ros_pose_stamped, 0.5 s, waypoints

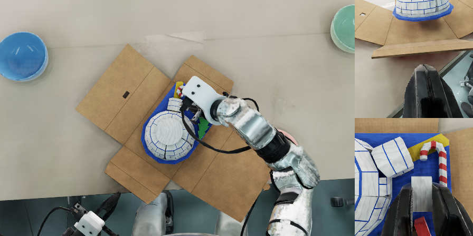R 345 -38 60, 38 47 -80, 78 -63 0, 18. L 134 154 40, 75 -62 -21, -65 -76 -6, 0. Camera 140 12 826, 22 -1 -98, -5 -100 0
right_pose: {position: {x: 0.3448, y: -0.0383, z: 0.0601}, orientation: {x: -0.857, y: -0.407, z: -0.285, w: 0.137}}
right_gripper: {position: 0.0179}
left_pose: {position: {x: 0.1342, y: 0.1537, z: 0.0397}, orientation: {x: 0.723, y: -0.288, z: 0.597, w: 0.194}}
left_gripper: {position: 0.0000}

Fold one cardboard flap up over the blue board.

right_pose: {position: {x: 0.3458, y: -0.0237, z: 0.0562}, orientation: {x: -0.851, y: -0.412, z: -0.294, w: 0.138}}
right_gripper: {position: 0.0000}
left_pose: {position: {x: 0.1244, y: 0.1563, z: 0.0334}, orientation: {x: 0.747, y: -0.261, z: 0.578, w: 0.199}}
